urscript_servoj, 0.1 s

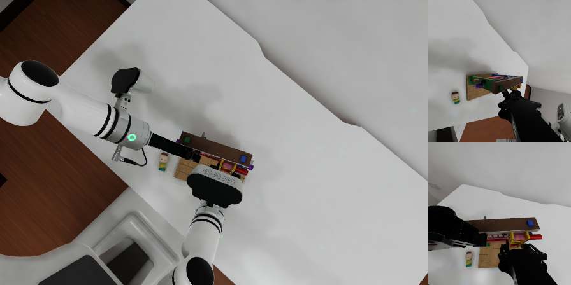R joints 42 108 31 100 9 -72 -110, 354 -21 141, 52 21 -83, 39 -92 1, 36. L joints -54 -62 -10 -107 -32 4 49, 325 44 225, 28 -65 -71, 29 -65 71, 0. Camera 319 -14 843, 9 9 -99, 68 -73 0
servoj([0.7341, 1.8859, 0.5411, 1.7489, 0.1624, -1.2558, -1.9213]) # right
rq_move(108) # right
servoj([-0.9376, -1.0883, -0.1820, -1.8755, -0.5651, 0.0784, 0.8576]) # left
rq_move(255) # left

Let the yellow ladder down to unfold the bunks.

servoj([0.7348, 1.8859, 0.5421, 1.7479, 0.1635, -1.2554, -1.9221]) # right
rq_move(255) # right
servoj([-0.9267, -1.1210, -0.1906, -1.8573, -0.5551, 0.0914, 0.8641]) # left
